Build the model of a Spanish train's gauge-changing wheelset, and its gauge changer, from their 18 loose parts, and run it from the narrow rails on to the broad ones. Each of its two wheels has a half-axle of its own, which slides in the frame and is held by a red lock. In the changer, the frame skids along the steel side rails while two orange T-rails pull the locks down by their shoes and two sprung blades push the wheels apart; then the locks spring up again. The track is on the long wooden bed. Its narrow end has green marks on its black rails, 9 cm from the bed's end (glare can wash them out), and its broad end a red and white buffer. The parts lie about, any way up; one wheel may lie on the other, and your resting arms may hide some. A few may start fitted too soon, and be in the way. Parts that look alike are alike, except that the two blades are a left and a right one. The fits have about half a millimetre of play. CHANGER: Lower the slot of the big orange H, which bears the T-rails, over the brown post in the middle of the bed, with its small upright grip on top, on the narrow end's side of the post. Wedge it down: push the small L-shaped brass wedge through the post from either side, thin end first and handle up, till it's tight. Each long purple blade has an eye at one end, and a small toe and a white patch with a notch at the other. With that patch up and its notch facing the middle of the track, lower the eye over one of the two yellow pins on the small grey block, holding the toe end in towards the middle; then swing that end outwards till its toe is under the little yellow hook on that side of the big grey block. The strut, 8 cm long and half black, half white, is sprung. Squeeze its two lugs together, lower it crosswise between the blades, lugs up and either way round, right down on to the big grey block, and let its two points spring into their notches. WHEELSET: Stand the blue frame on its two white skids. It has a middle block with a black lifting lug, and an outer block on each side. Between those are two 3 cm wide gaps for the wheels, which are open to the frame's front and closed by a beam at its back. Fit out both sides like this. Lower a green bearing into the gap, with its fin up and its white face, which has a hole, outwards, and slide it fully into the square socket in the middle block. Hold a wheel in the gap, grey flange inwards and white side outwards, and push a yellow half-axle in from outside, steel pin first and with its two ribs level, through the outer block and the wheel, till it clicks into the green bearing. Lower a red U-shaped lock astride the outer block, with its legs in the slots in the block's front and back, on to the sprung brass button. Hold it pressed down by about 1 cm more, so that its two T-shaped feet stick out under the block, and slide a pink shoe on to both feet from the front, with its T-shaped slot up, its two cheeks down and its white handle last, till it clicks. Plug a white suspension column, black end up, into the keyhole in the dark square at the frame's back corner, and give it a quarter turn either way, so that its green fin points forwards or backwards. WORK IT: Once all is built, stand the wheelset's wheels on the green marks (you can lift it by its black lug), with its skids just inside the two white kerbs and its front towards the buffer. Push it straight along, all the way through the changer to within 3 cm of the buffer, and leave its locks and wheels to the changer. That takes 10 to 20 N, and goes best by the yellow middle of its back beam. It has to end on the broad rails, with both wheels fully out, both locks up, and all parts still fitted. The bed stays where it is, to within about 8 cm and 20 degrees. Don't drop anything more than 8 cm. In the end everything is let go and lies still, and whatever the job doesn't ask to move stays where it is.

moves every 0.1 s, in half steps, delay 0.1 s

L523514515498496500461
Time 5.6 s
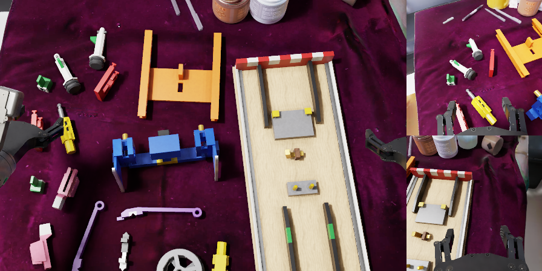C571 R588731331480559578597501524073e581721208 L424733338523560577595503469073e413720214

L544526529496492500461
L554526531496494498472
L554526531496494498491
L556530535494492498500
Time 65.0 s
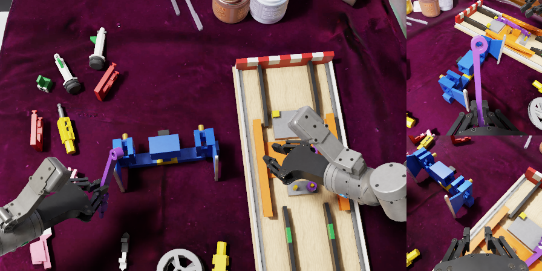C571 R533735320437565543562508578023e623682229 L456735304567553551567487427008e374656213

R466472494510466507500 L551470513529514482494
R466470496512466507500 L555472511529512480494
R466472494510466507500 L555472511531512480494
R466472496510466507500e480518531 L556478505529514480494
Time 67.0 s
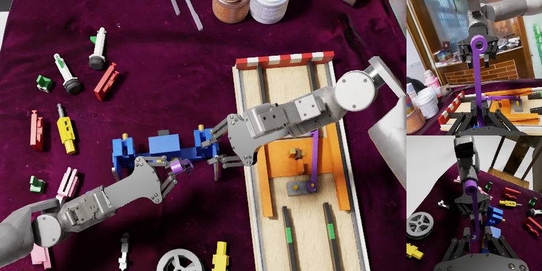C571 R503712313413544475464480591023e603683263 L492724312590481540544523413008e387678254

R490492499502490502500e493468522
R492494500504490500500 Le497508488
R494496498504492500500 Le495510486
hold
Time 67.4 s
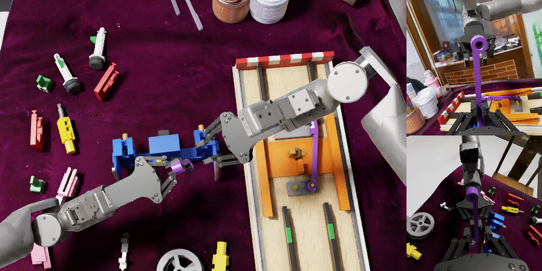C571 R501710313415543470458478588023e602679266 L492724312590481540543523413008e387679254

Re500488506
Re502488504
hold
hold
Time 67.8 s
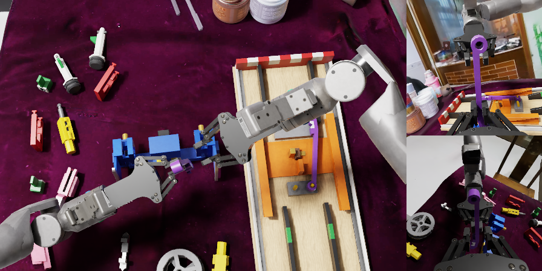C571 R500710312415543469457477587023e601678267 L492724312590481540544523413008e387680253

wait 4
R486508499
R476516496
R477518491
R481514491e495488510
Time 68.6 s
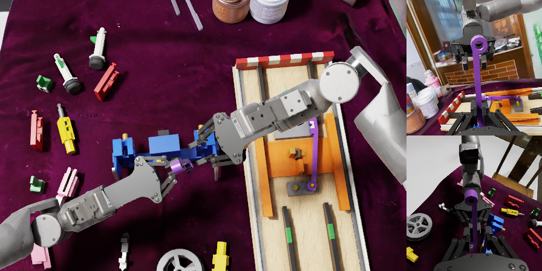C571 R498712312415543470457477587023e600678268 L492723312590481540544523413008e387680253

R481512491e497482510
R485510491
R485506491
R486506493
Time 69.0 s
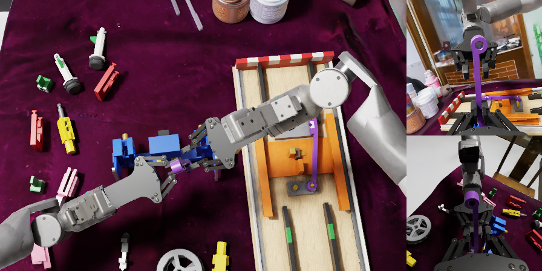C571 R495714311415543470458477588023e600676269 L492723312590481540544523413008e387680253

R486508493
R488508493e497486508
R490506493e499482508
R496502494
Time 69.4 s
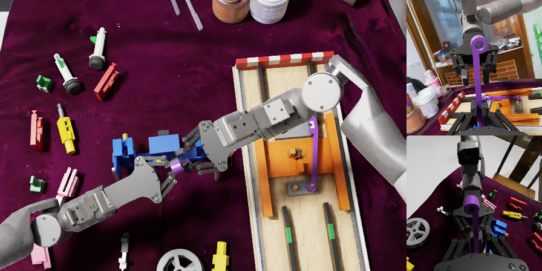C571 R492715310415543470458477588023e599676270 L492723312590481540544523413008e387680253

hold
hold
hold
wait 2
R500500500500498500477
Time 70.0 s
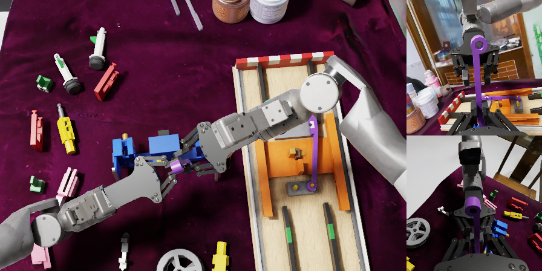C571 R492715310415543470457477587023e599675270 L492723312590481540544523413008e387680253

R500500500500498500477
R500502500500500500488
R500500500500500500493
R500500502500500500493
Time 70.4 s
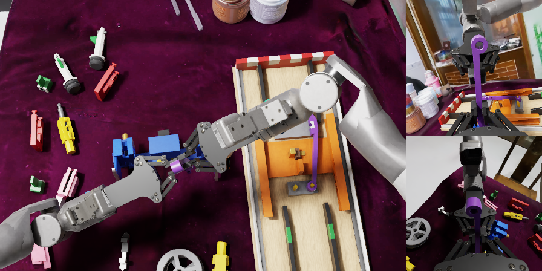C571 R492715310415543469456477587008e599675270 L492723312590481540544523413008e386680253

R500502502500500500493
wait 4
L500500498500500500540
L500500498500500500540
L500500500500500500539
L500500502500500500519
L500500502500500500506
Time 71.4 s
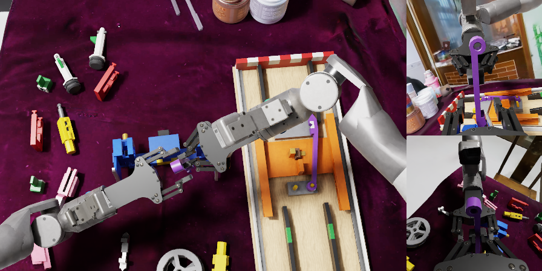C571 R492715310415543469456477587008e599675270 L492723311590481540544523413049e386680253

hold
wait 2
L486504497
L473506490
L459512485498500504500
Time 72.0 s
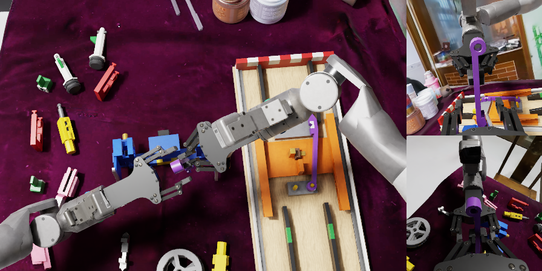C571 R492715310415543469456477587008e599674271 L491723311590480540544523413052e386679252

L455516481495502508500
R524484504511492491493e506466508 L460520496487504517500
R547470509521484485493e511444509 L469522510484506525500e476464471
R559460518529480482493 L477520521482508529500e480468475
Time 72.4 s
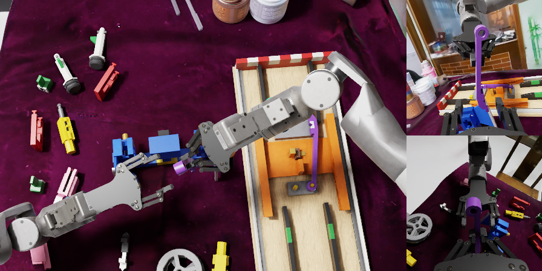C571 R495714310418548468452475584008e599672271 L483728309592492538539520410052e382674248

R559466518527480482493 L480516527482508527500
R563474518527480482493 L484514531484508527500
R565482520527480482493e510442501 L486516533484508529500
R567488522527482482493e510440499 L488516533482508529500
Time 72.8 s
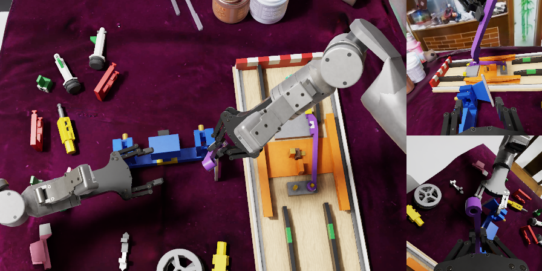C571 R507708313431564467436467569008e601662272 L479734314593517531529514405052e380669246

R569492522527482480493 L488514535484508529500
R569500520527482482493 L486516537484508529500
R567504520525480482493 L488516537482508527500
R563520516525480482493e507456492 L488516537482508527500
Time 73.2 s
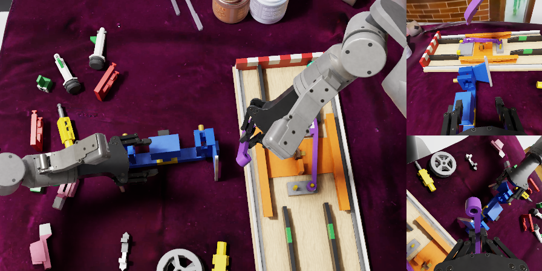C571 R520708317444578472423464552008e603653271 L476738319589541521521505402052e381665250

R561530518527482480493 L490518537484508529500
R551544511525482480493 L490518537484508529500
R541550507525480482493 L490520535482510529500
R532556504523478485493e506486494 L498524532486508525500e537506550
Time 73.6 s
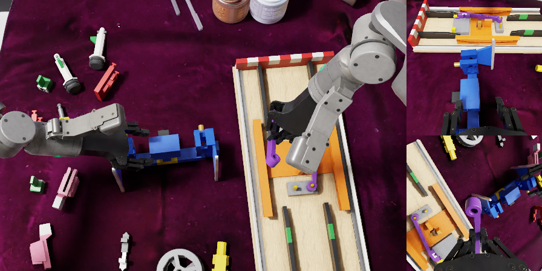C571 R532715321460590481412467534008e605648270 L474743325579561508514494401052e386664258

R526560502523480485493e506486494 L506528528487506523500e537510546
R526562502525480480493 L507518514493502512500
R520562501525480482493 L504504506
R518566499523480483493
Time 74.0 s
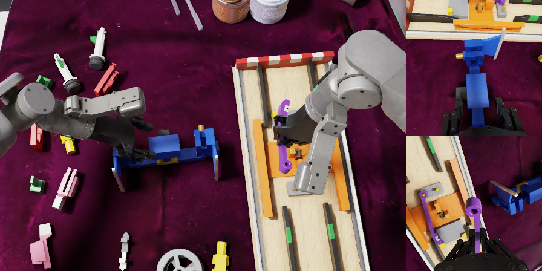C571 R538728323474596494404475514008e606648268 L475747329571570500512488401052e392665266

R518566497523480483493
R518566497523480485493
R518566495521480485493
R509542491511488491493
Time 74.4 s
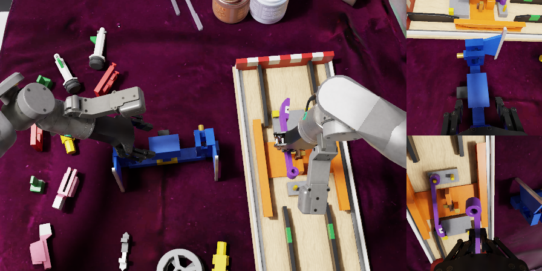C571 R542741324486599510401487495008e608652267 L475747329571570500512488401052e392665266

R506536494510490493493
R510538503515490489493
R510542493511490489493
R504526494506492496493
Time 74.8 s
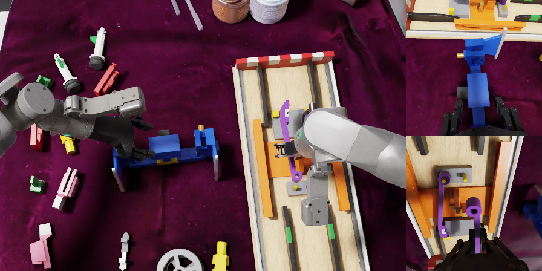C571 R544748324493598519401495486008e608655267 L475747329571571501512489401052e392665266

R502522496504496498493
R502522498504498498493
R502522496502496498493
R500518496
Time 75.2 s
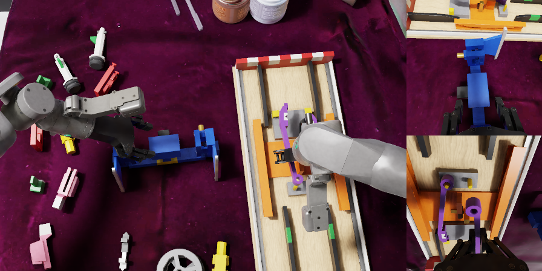C571 R545753324494597523402498483008e608657267 L475747329571571501512489401052e392665266

R500516498502498498493
R502516500
R502516498502498498493e500516498
R502514500e502516498
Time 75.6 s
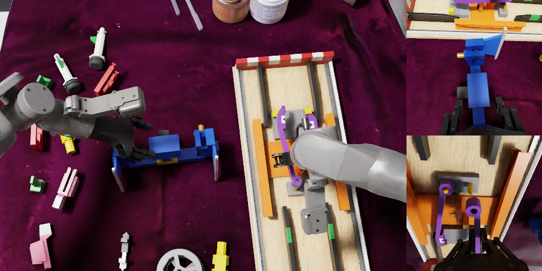C571 R544756324495597524402499481008e608658267 L475747329571571501512489401052e392665266

R502508498
hold
hold
hold
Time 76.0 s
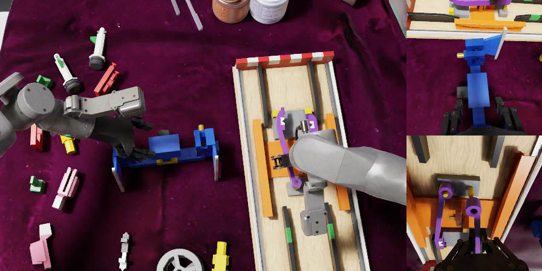C571 R544757324495597524402500480008e608660267 L475747329571571501512489401052e392665266

R504504500
R506508496
R504510496
R502512496
R500514498
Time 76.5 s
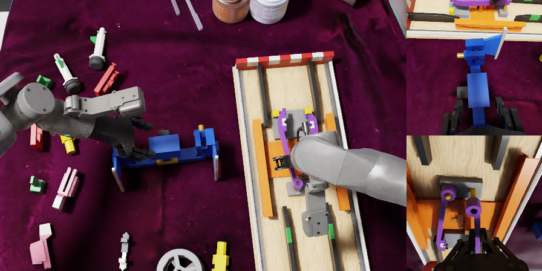C571 R545759323495597524402500480008e608661267 L475747329571571501512489401052e392665266

R500512498
R500512500
R500512500
R500510500
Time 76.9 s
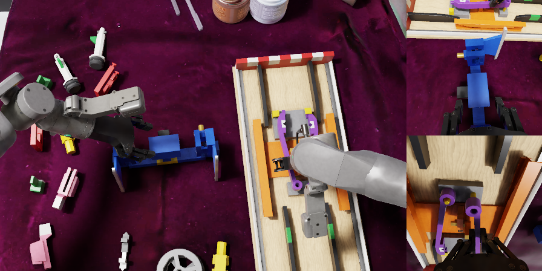C571 R545761323495597524402500480008e608662267 L475747329571571501512489401052e392665266

R500512500
R500516500
R502512498
R502512498
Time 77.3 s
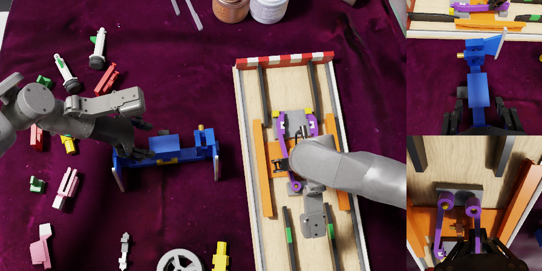C571 R545763323495597524402500480008e607663267 L475747329571571501512489401052e392665266

R500514500
R500512500
R500506498500496500493
R498502498500492500493
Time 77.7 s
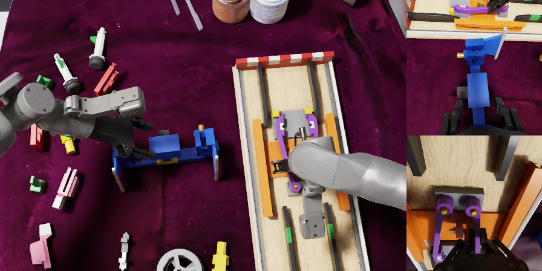C571 R545765323495597524402500480008e607664267 L475747329571571501512489401052e392665266

R496500498500490500493
R496500498500488500493
R498500498500494500493
hold
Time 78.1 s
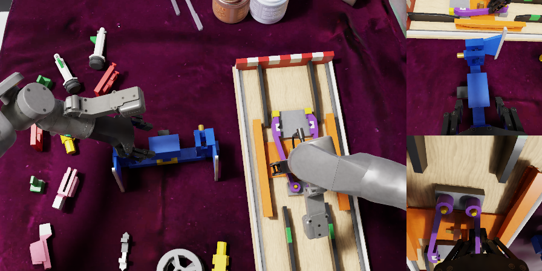C571 R544765323493597524404500473008e607663267 L475747329571571501512489401052e392665266

hold
hold
R500500500500500500517
R500500500500500500517
R500500500500500500514
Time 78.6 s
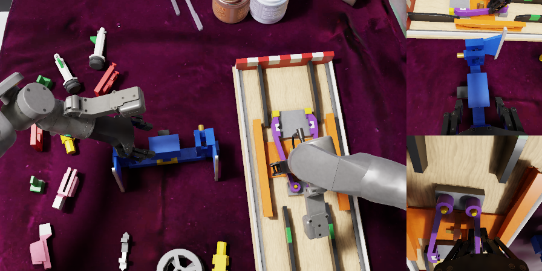C571 R544765323493597524404500473015e607663267 L475747329571571501512489401052e392665266

hold
hold
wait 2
L508514500
L516524499
